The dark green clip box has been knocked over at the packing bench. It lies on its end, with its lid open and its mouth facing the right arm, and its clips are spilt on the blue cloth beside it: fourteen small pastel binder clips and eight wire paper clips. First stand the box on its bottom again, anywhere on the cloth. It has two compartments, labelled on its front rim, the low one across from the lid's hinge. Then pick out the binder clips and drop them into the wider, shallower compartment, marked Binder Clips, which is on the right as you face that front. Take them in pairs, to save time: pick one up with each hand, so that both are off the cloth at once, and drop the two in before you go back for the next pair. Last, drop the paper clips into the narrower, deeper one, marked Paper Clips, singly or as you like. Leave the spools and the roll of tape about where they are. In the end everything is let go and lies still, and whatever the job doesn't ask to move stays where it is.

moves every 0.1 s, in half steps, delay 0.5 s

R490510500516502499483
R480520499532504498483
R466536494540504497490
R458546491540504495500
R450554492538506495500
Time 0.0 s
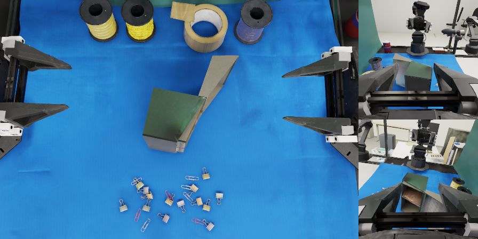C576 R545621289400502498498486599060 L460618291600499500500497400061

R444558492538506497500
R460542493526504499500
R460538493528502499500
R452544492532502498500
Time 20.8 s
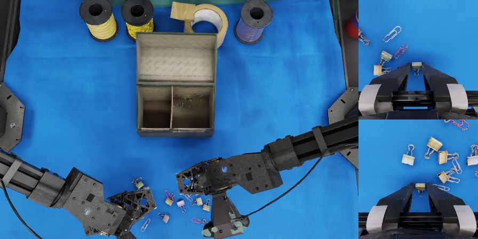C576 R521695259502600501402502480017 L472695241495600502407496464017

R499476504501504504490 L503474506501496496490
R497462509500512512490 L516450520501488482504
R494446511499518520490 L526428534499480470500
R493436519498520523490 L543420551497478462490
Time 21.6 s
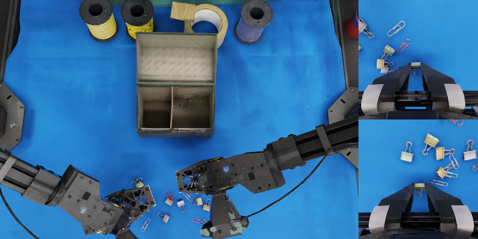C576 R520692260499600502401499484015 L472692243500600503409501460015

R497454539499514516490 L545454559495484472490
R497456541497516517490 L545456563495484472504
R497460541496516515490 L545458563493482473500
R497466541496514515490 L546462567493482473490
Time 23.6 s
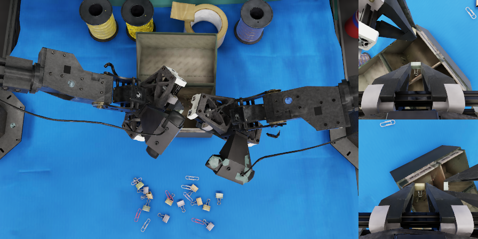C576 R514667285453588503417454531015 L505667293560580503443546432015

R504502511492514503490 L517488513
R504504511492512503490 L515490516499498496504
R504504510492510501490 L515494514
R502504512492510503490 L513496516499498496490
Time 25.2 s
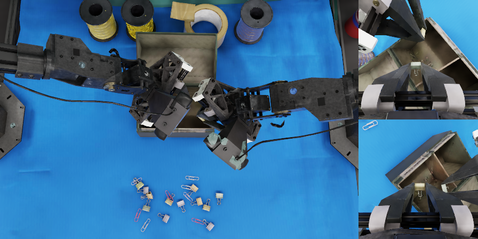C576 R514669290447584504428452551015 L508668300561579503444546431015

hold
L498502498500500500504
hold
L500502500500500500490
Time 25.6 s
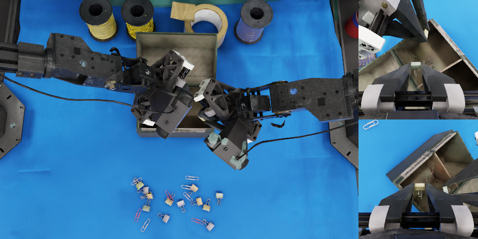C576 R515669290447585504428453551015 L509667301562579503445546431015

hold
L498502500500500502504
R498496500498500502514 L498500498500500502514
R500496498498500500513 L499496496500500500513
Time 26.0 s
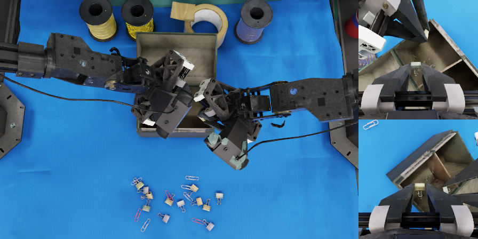C576 R515669290447585504428453551015 L509667301562579503445546431015

R503488491501498496510 L497490484496498501509
R506484487503496491500 L496480474494498503500
R506480466502494487500 L493478448490498504500
R507478446502492486500 L493472422489498504500
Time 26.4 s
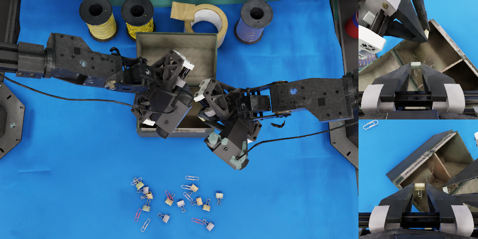C576 R515669290447584504428453551016 L509667301562579503444546431017

R502484455502492489500 L497476438492500501500
R504490453503494491500 L497482434494502501500
R507498448500494490500 L494486430492498501500
R507500444500494488500 L493486424492498501500
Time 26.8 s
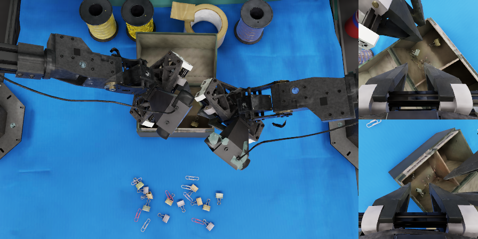C576 R516668290450587504426455551027 L507667299559581503445543428027

R507506438502492487500 L493490414494502501500
R511516433502494486500 L491492414494500499500
R510518431502492486500 L490496419492500501500
R512522431502492486500 L490502417492500503500
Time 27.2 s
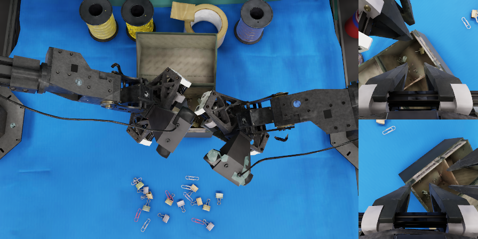C576 R518666282456590503422461548027 L506667289556583499445537425027

R513526433502492486500 L490510417492500503500
R511526435502494486500 L490514417492500503500
R510528441500494486500 L490518417492500503500
R511532445500494486500 L492522416492498503500
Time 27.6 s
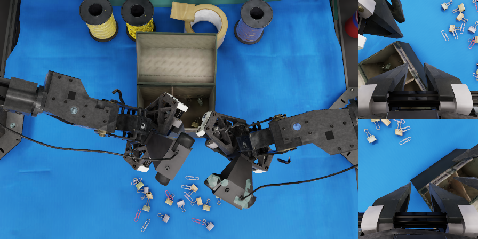C576 R521667273463593502418466546027 L504667275555584496447531421027

R510530450500494486500 L492522420492500503500
R508532452502492486500 L492528420493500505500
R508534454501492484500 L493532422491498506500
R506528464500494486500 L493524438492500503500
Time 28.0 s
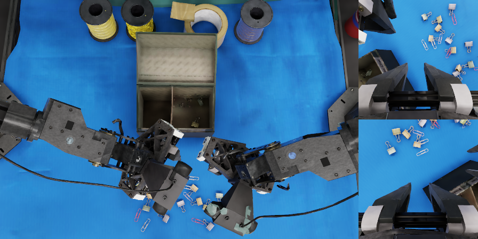C576 R523672262471596502414473543027 L502669262552585493448525419027

R505528471500492486500 L495526446492500503500
R504528475499490484500 L498526454490498504500
R502522477500492488500 L498520464492498503500
R502518479500492486500 L498516468490498504500
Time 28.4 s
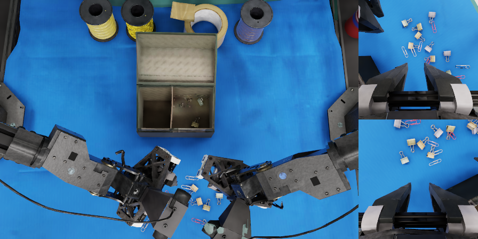C576 R525677255479598502411480540027 L500675250549586490449519416027

R501518482499490484500 L497518472489496506500
R502516486500492486500 L500512478492498503500
R500514490500492488500 L501510480492498503500
R501514492498492490500 L501510482492498501500
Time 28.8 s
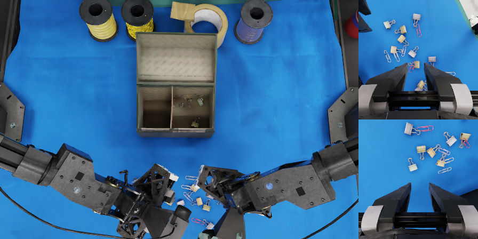C576 R526681252487599501408488538027 L499680242546588487450513414027

R499510492499492492500 L501508484494500501500
R499512492499492494500 L502508487496498501500
R497514494499492494500 L502508487494496501500
R497512496499494496500 L502504489
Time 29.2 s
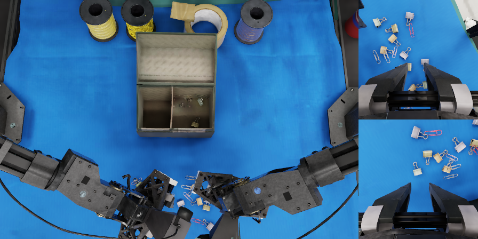C576 R527684250495600500406495534027 L498684239544589484453507412027

R497512496500494498500 L502504489496496501500
R498514498500494498500 L501508492
R496510499 L501504494
R498508498 L501500494
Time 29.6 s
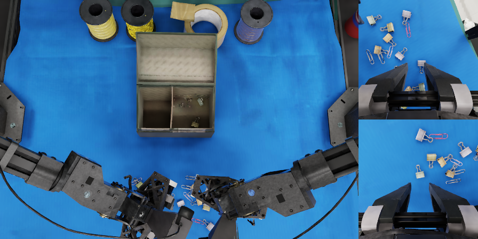C576 R527686248500600500405500530027 L498687237542589482455503411027

R498504498 L501494492
R498504498 L501494492
R498504498 L501496494
L499498494
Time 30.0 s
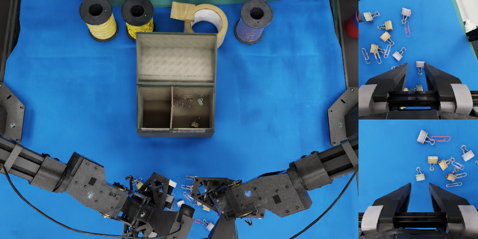C576 R527688248500600500404500528027 L498689237542589481458501409027

L501496494
L501496496
L502496498
hold
hold
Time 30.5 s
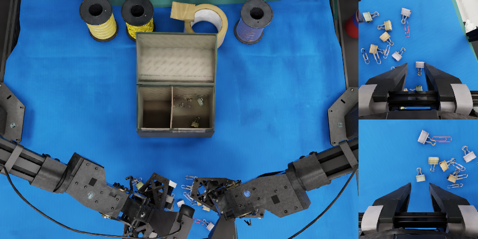C576 R527688248501600500404501527027 L498689237542589481458501409027

hold
R502506500502498500500 L497508496496498503500
R503514504502496498500 L495514493495498505500
R500520502 L495520495
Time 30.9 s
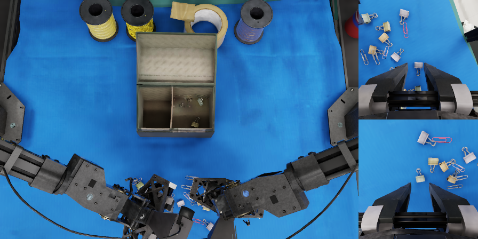C576 R527689248501600500404501527027 L498689236542589481457501410027

R500520502 L496522499
R502518502502500498500 L498518500
R502516502 L498520502
R502518500 L496522503503500504500
R502512500 L496518503
R500510500 L498516502
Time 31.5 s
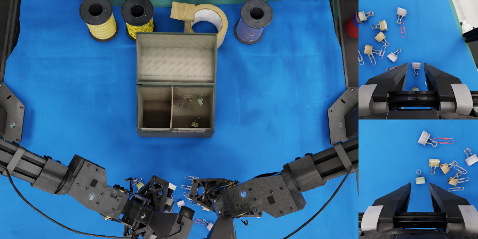C576 R527691248502600500403502525027 L498690235541589479458498409027

R500510500 L498516500
R500510500 L500512500
R500506502 L500508502
R502504502 L498504500
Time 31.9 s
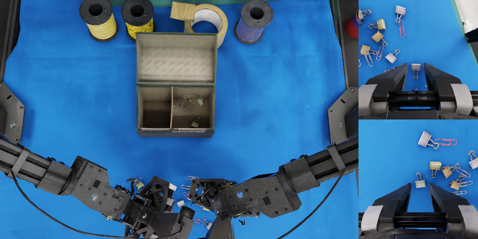C576 R527694248503600501403503525027 L498693235541589479458498409027

R502504502 L498504500
L498504500
L498504500
R502504502 L498504500
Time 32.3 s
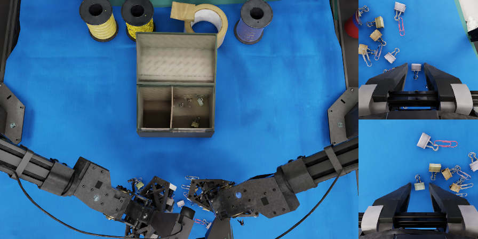C576 R527695248503600501403503525027 L498694235540589480458498409027

L498504500
L498506500
L498504500
R502504500 L498506500
L498504500
R502502500500500500482 L496504501500502500482
R502504502502500500482 L496504501500500500482
R504504499502500498489 L496504503500500502489
R504502501502500498493 L496504503500500502494
R504502501502500498493 L496504503500500502494
R504502501500500498493 L496504503500500500494
R503486504500502502490 L495486505
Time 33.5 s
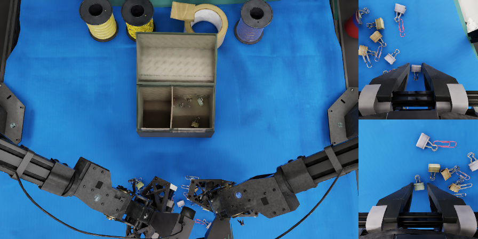C576 R526695248502600501403502525018 L498694235541589479458498409018

R501470508499504504490 L493468509502500500490
R498448521495510515490 L490440526505496495490
R489422532493514528490 L491412540507494491504
R479408554490516534490 L495396566506494487500
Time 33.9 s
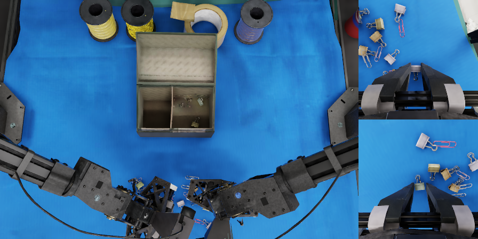C576 R526695248502600501403502525017 L498694235541589479458498409015

R475406569488516537490 L495396586506492487490
R477420575489516532490 L505412597504490487490
R480434572491514528490 L508430592504492489504
R483444566490510524490 L510444583505494491500
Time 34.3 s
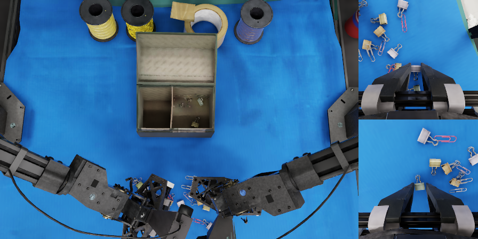C576 R527690251497600500404497529016 L496689238541590483460501409015

R489460542493506517490 L508460556503496493490
R486462545493508517490 L514466558503496491490
R487464551491508520490 L518468568503496491504
R483458564490510522490 L524462581502494489500
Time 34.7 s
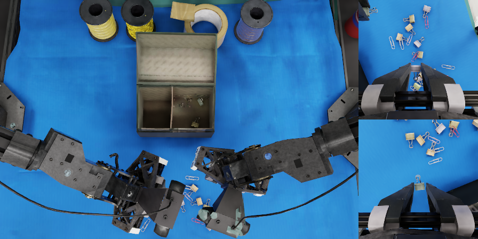C576 R523678262481598496409484537016 L495676250546588487463505407015

R486466549493510517490 L519468564501492492490
R489472544493508517490 L522476559501494492490
R490474546491508520490 L529480564503496491504
R484472560490510522490 L538478579504494489500
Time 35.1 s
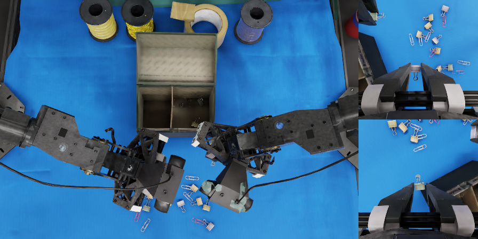C576 R521673270471596493412477542016 L496671260548587490464509407015

R489476544491510516490 L533480563502492489490
R489480542489512520490 L539488558502492487490
R489482542488510524490 L542494556504494487504
R489482541490510522490 L540496554504494489500
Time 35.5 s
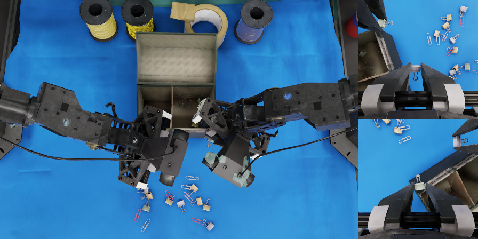C576 R519668279462592490416471547016 L499669271550586492466511407015

R491484542486514523490 L536496553504492487490
R494488534484514525490 L532498545504494487490
R494490525487512520490 L529498536504496489504
R495492527485518517490 L524498530502494489500
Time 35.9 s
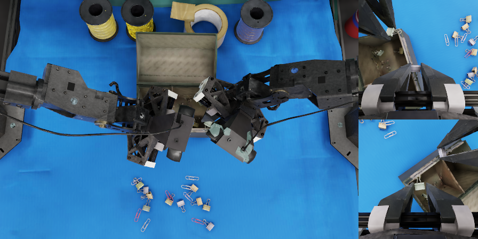C576 R517666287453587487422465552016 L503669281553584496470514406015

R496492521484516515490 L521498529502494489490
R497492517486514513490 L518496523503494491490
R499494516485516509490 L514500520501496494504
R499498516485516505490 L512500520499494494500
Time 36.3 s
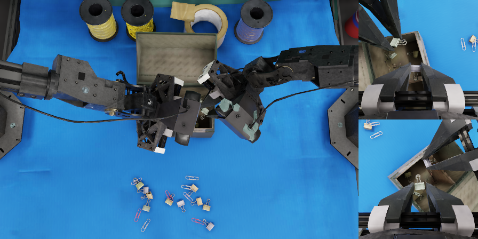C576 R515665294441579483429460558016 L507671289557582499474517405015

R500498512488512502490 L511496518499494494490
R500500514490510502490 L507500519499496494490
R502506512490510500490 L507504517499496496504
R502508512491510497490 L505506517
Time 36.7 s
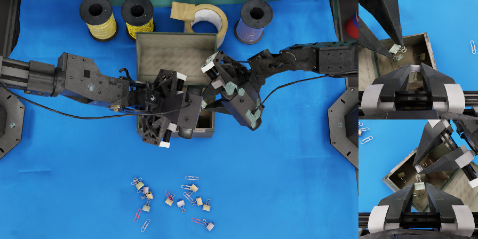C576 R514665297434573482437459566016 L510672292559581502476520405015

R501506508494506499490 L504502513500496498490
R501504504 L504498511
L502496510500498498504
L504494510
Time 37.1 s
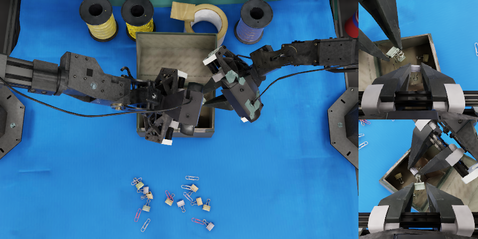C576 R514664299431570482442463573016 L511673294561579502478520404015

L504494510499498496490
R502504502 L503494508
L501494508500500498504
L501494504
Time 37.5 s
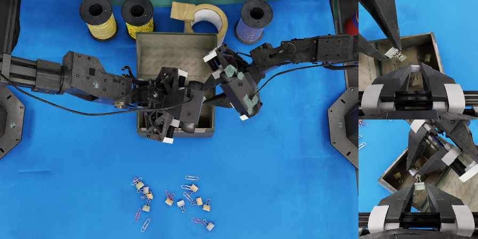C576 R514665300431570481444465575016 L511675295560580503479520404015

L500496502500500500490
L500496498
L500496498500500500504
hold
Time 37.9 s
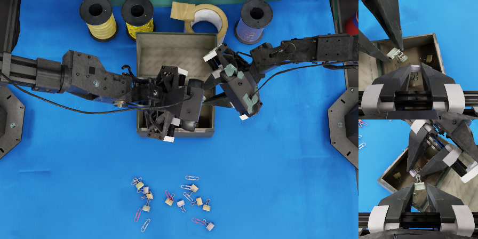C576 R514665301431570481444465576016 L511674295561579503479519404015

L502496498500500498490
L502496498
L502496500500500498504
L500496500
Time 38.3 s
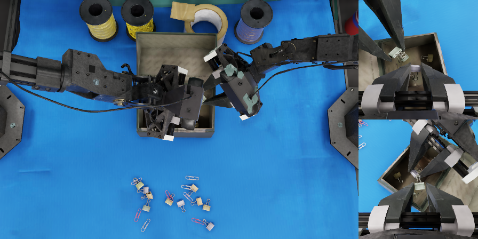C576 R514665301431570481444465576016 L511675296561579503479519404015

L500498502500500500490
hold
L500500498500500500504
hold
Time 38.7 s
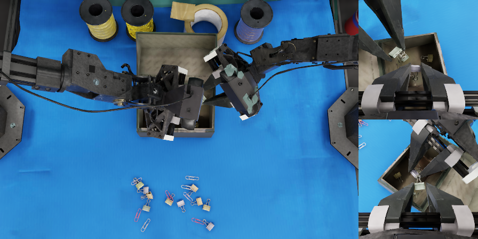C576 R514665301431570481444465576016 L511674296561579503479519404015

R502498500500500500514 L500498500500500500514
R502494500500500500512 L500496500500500500513
R500480498499506496508 L497484494497494505509
R501464492497514492500 L496474489492490510500
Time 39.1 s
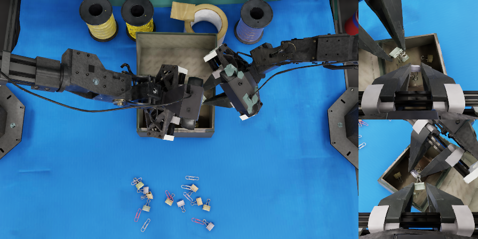C576 R514665301431570481444466576016 L511674296561579503480519404015

R497442470497518492500 L496466468488484514500
R495428446497518492500 L497462450486482515500
R493438448502510498500 L498470452490488512500
R494452440504510499500 L495478450492490512500
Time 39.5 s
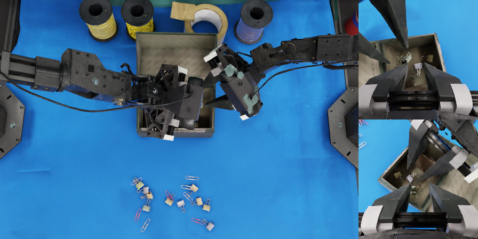C576 R515666301432571482445467576027 L511674296561579503480519404027

R496460432502514498500 L495482446492486512500
R495460416500514498500 L493484436492484512500
R493466438502506502500 L498488452495492507500
R494476440503506504500 L495496450495492509500
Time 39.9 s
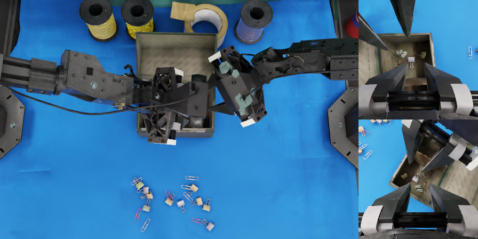C576 R516660296437576487454477586027 L509670291553585503490510401027

R492482432500514502500 L493500446493488509500
R495486414500514500500 L490506433492484514500
R493488434 L495508446496492511500
R493496436502506502500 L495512448496492511500
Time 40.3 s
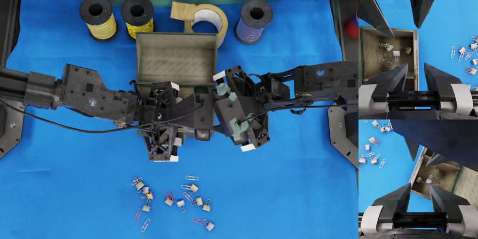C576 R518658285441580492462481591027 L507668283546589503499504400027

R493504434498516500500 L493518446494486513500
R495510416498516498500 L489522437495482515500
R495504434500506500500 L493516446496492511500
R495506436500508500500 L493520448498492511500
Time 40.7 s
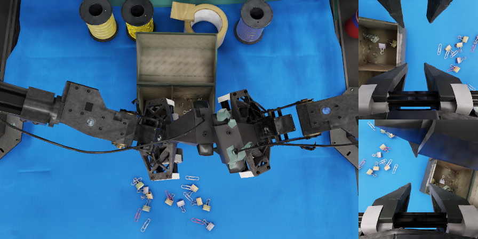C576 R519657275443582497471483594027 L504668274541591502507499400027

R493512434498516500500 L493528448496486513500
R496522417498516500500 L489534439495482515500
R495510436500508502500 L491526451498490511500
R496514440500508502500 L493524461498490511500
